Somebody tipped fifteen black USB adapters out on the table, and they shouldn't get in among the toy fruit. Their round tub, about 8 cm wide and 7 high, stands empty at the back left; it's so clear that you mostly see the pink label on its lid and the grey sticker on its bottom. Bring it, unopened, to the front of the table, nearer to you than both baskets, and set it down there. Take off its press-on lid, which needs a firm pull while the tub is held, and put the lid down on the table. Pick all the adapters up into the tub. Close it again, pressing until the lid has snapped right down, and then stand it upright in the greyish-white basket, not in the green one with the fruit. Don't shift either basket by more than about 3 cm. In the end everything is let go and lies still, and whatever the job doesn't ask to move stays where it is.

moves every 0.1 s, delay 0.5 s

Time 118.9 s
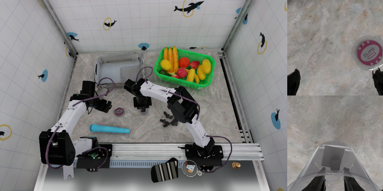C561 R489740359501600499599499511022 L429724360516591538591501458091

R515440501500493501500
R534438500499487500500
R568460499497482497500
R588478503498481498500
R600500505498480497508
R592511509500478500509
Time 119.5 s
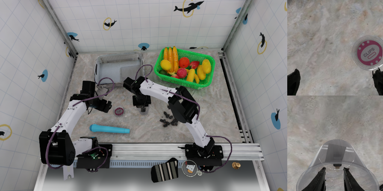C561 R486733360499600501599501513022 L429724360516591538591501458091

R562525513503475503505
R541535515505473505500
R517532515506479505500
R503525515507486505500
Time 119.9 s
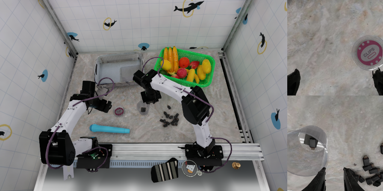C561 R506725359502600498596499526024 L429724360516591538591501458091

R496511516507493505500
R498505513506497504500
R500502509503499502500
R502501506
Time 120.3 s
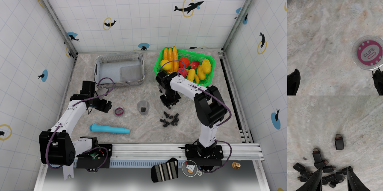C561 R530738358504600492588500547030 L429724360516591538591501458091

R503500505
R503500505
R503500504
R502500503
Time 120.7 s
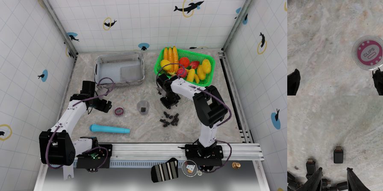C561 R528740361501600498584500554030 L429724360516591538591501458091

hold
hold
hold
R500508500
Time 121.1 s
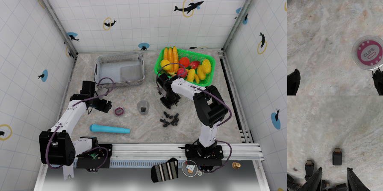C561 R529740362500600499584500554030 L429724360516591538591501458091

R500515500
R501517499
R501516499
R500512500
R500510501
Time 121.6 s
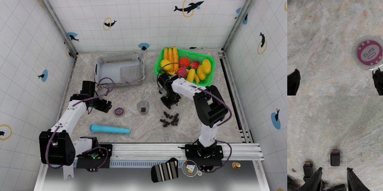C561 R529740362500600499585500553030 L429724360516591538591501458091

R501510499
R501510499
R501508499
R501506499
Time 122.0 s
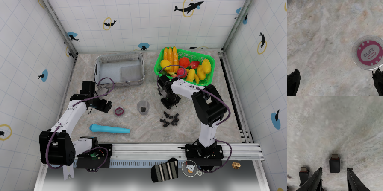C561 R529744362500600499585500553030 L429724360516591538591501458091

R501505498
R501504498
R501504498
R500502498
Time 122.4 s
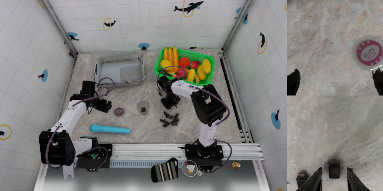C561 R529746362500600500585500553030 L429724360516591538591501458091

hold
hold
hold
hold
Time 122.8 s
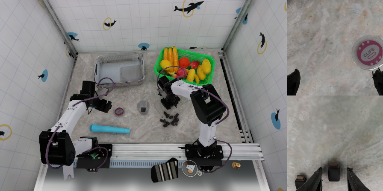C561 R529747362500600499585500553030 L429724360516591538591501458091

R500500500500499500475
R500500500500499500475
R500499500500499500489
R500500500500500500493
R500500500500500500493
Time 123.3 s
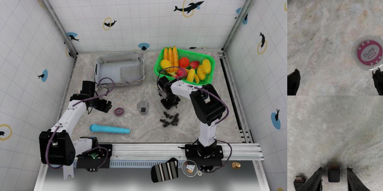C561 R529748362500600499585500553030 L429724360516591538591501458091

R500499500500500500493
R500478500
R500457500
R491432499501497500490
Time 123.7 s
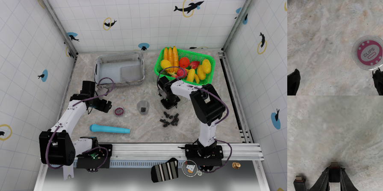C561 R529748362500600499585500553013 L429724360516591538591501458091

R482411498502495501490
R460424490501494501490
R441448477498492499490
R429477468495493497490
R426496469494496495490
R438512476495499495490
R447517482497500496490
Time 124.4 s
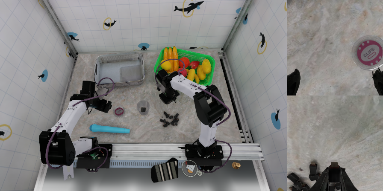C561 R522728367497600503582500557013 L429724360516591538591501458091

R471526488498502497490
R487533494498503498490
R497531498499504499490
R497529500500504501490
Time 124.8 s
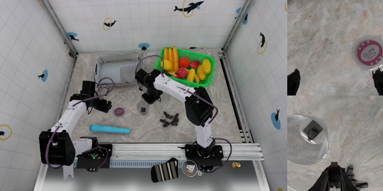C561 R499724360497600502575500567014 L429724360516591538591501458091

R494519502501503502490
R494509503502503502490
R493503503502503502490
R495502501501503501490
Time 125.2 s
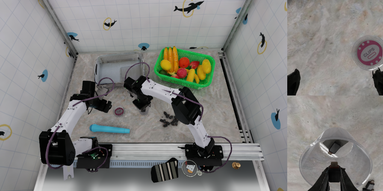C561 R490734355502600499573500568014 L429724360516591538591501458091

R497502500500503501490
R497502499
R498502499
R499502499
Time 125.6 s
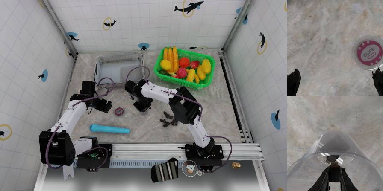C561 R490739356501600499573500568014 L429724360516591538591501458091

R499502499
hold
hold
hold
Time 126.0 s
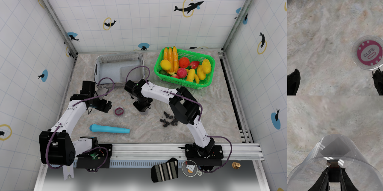C561 R489739356500600500575500567014 L429724360516591538591501458091

hold
hold
R500499499500499500514
R500499499500499500509
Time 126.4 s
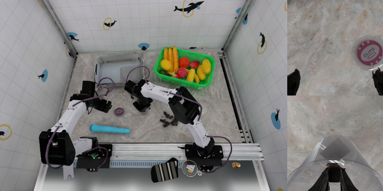C561 R489740356501600499576500566014 L429724360516591538591501458091

R500499499500499500507
hold
hold
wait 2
R500478500
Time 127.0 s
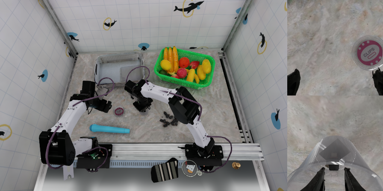C561 R489740356501600499576500566023 L429724360516591538591501458091

R500457500
R513441497500498500500
R528433493500496499500
R560454484499494498500
R579471482500492499500
R592494482500492499515
R583508490502492502515
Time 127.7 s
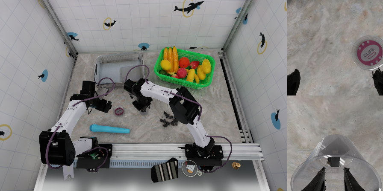C561 R487734357499600500575500566023 L429724360516591538591501458091

R555524498504490504508
R533535504505489505500
R510531511506490506500
R499524514507493506500
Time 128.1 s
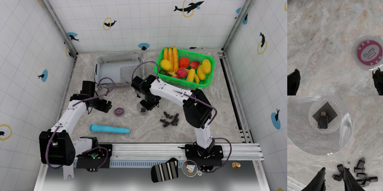C561 R510726349504600496572500570029 L429724360516591538591501458091

R494509517507496506500
R496503514506499505500
R499500510504500503500
R502500507
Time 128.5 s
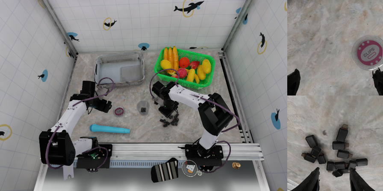C561 R527736344506600493567501574037 L429724360516591538591501458091

R503499506
R503498506
R502498504
R501498503
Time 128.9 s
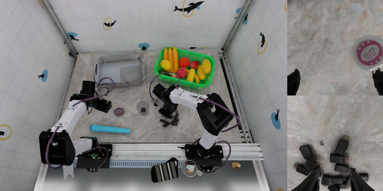C561 R525740346501600498564501577037 L429724360516591538591501458091

R500498501
R500498501
R500498501
R500498501
